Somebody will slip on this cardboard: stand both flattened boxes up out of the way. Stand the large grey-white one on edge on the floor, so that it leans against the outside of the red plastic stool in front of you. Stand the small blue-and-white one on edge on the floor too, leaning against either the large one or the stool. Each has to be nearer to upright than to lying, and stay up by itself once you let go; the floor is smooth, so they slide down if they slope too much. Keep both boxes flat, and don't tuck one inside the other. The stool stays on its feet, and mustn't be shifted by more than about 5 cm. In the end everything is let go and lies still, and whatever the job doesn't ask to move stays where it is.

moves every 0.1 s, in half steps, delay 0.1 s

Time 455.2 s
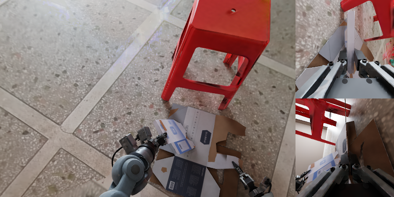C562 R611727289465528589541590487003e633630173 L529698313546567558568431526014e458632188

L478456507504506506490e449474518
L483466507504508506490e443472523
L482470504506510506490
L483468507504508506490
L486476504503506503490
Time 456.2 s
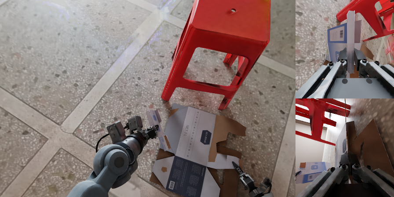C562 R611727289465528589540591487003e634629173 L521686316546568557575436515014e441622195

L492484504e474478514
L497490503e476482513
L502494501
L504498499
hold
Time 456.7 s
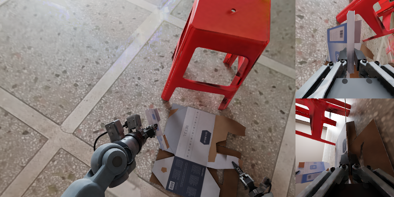C562 R611727289465528589540591487003e635629173 L520684316546568557576437513014e437619197

hold
hold
R489462494496496488498 L475472506506512508490
R479422488492494474498 L449444512511524517490
R469404487493490472498 L437438523516524520490
R463408496495488477498 L449452520515522518490e437420535
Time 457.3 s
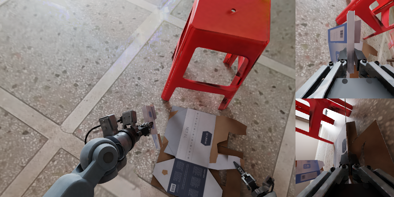C562 R609720287467537587552584484003e639622166 L513678317547568556582442502014e431612199

R472424501498488482498 L461468510510518514490e446424534
R472428501498488482498 L460476512509520516490
R468430500496486480498 L463482508511522517490
R474444502498488487498 L467490510509514511490
R472446507499486485498 L467494510508516513490e475446523
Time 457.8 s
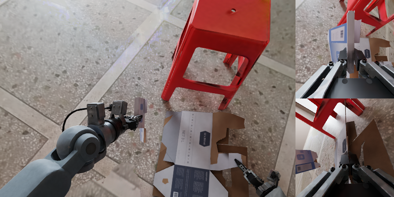C562 R603703288466547581568572487003e647610159 L504670320548569554587454481014e420596206

R470444509497482478498 L463496510511522518490e473438529
R470446509499484485498 L464496511509516516490
R467446510501482485498 L470502507510518514490
R466448512499478478498 L468504508513524517490
R456436523502474477498 L460504512516526522490
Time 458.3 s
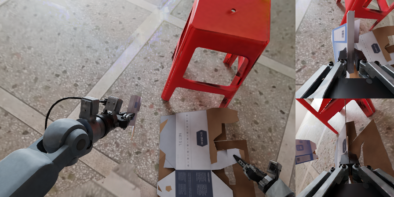C562 R596691290463556574582557497003e656605162 L496669322549571552586471459014e415585211

R452434530503472478498e532504536 L464504511516526522490
R457440534505470480498 L472504507514526522490
R462446536505470480498 L477506507514526522490
R470452543507470481498 L483504507514526522490
R470452549507468481498 L487504506514528522490
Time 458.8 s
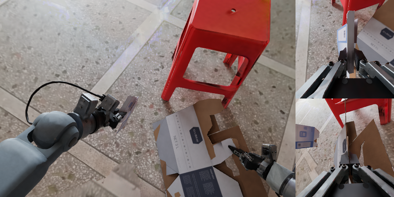C562 R586679297456563564589541521003e665606175 L489670323546574549576495436014e414581213

R480456552508468482498 L494502504514526520490
R485460554510470484498 L497504503515524518490e499492510
R490466558510468484498e556482606 L503504499514526520490
R496470562510466484498e559470618 L505504498514528522490
R499474563510466484498 L513500498514528520490
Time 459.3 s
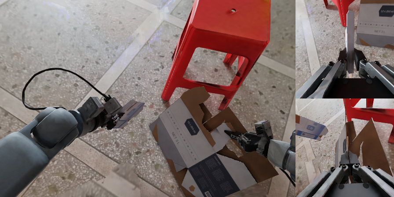C562 R582671308449566556585527545002e674606194 L488672324544576548560515421014e414580215

R498478561509470486498 L515500499514528520490
R499478563511468487498e523476593 L518502498514528520490
R501478566510466489498e522470596 L520502498514528520490
R503484565510468489498 L522502497514528520490
R502486562510470491498 L522502497516528520490
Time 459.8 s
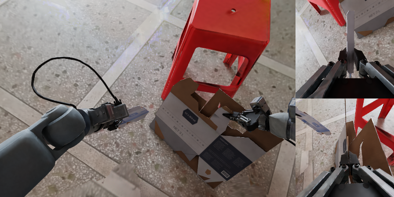C562 R581665322441567544569514571003e680601218 L491672323541578547533536412014e414582217

R497488563511468491498 L520502496515528518490
R496486566511468491498e490490583 L521502495513526517490
R494486566510470495498e488488583 L520500496514526520490
R497488564510470495498 L525500496514528520490
R497492558510472495498 L522502497513526517490
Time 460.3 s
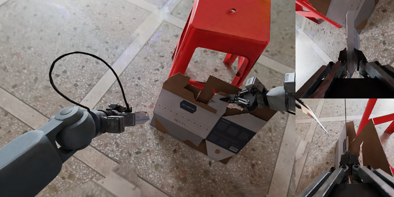C562 R579662337433568530542502591003e678601237 L495673322538579548499552415014e415583219

R497492552508478496498 L518502498511520512490
R496494541505482498498 L516500497507516511490
R497496528505488498498 L511500498506510508490
R498498525505490498498 L508498501504504501490
R495498520503490499498
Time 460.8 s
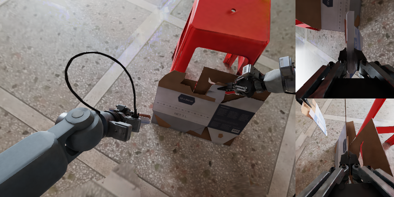C562 R578661346431568523527496596003e673601249 L498674322537579548485556419014e415585221

R497498520503492499498
R498498518503492499498
R497498516503492499498
R496498518504492499498
R497498516504494501498
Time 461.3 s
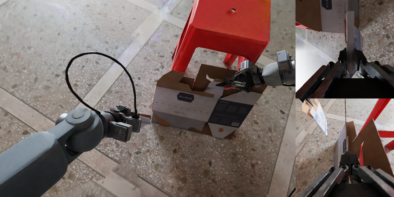C562 R577660350430568519520493598003e670601254 L498674322537579548485556419014e415585221

R499498508
hold
hold
hold
R501496515510500497498 L528506512
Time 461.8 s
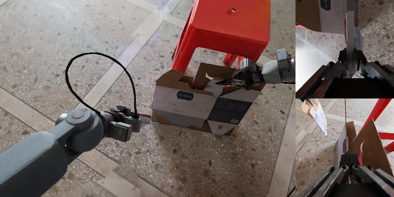C562 R577660351429568519519493598003e669601255 L498674322537579548485556419014e416586221

R504492531518500496498 L554514521
R502492524516500497498 L550510515
R504494520511500498498 L545512516
R505494523511500498498 L553516525
R504496518509500499498 L550512515
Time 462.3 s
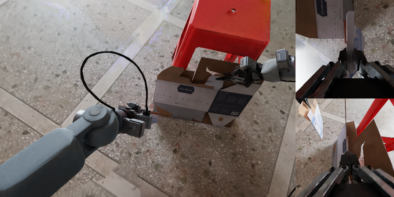C562 R578659356431567527518480596003e669601255 L510677327537579548485557419014e421597227

R502496511 L545510518
R501496509 L554516523
R501496509 L553512518
R499498508502500501538 L551514518
R500498506500500500538 L555518525
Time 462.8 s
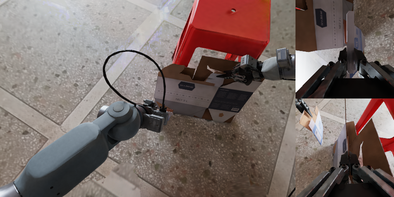C562 R578659358431567528518479596009e669601256 L522680332537579549485557419014e430608234

R501500504500500500530 L548512514
R501500504501500498511 L543512517e539536522
R501502503 L554516523e550544528
L547512516
R510476495 L542514519
